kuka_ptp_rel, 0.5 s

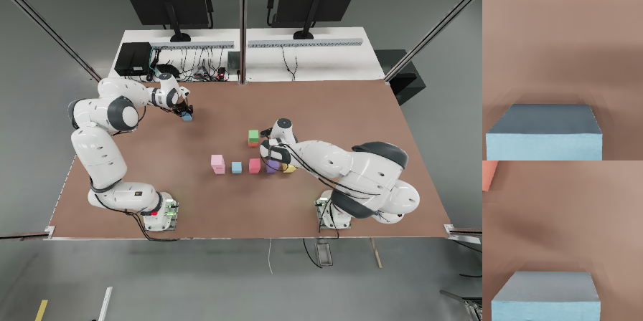R joints -68 -31 120 -138 51 145 -12, 321 -173 37, -1 3 -100, 40 -92 -3, 54. L joints -2 34 -7 -106 5 142 -17, 633 428 32, 0 -2 -100, 9 -100 2, 53. Camera -110 30 1031, 36 0 -93, -1 -100 0

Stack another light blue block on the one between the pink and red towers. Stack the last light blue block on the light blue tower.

R: PTP_REL {A1 6.82, A2 3.43, A3 -8.12, A4 -1.13, A5 -5.82, A6 -2.60, A7 3.91}
R: GRIP(13.8)
L: PTP_REL {A1 0.38, A2 -3.61, A3 -0.54, A4 -0.28, A5 -0.49, A6 -3.30, A7 0.32}
L: GRIP(12.4)
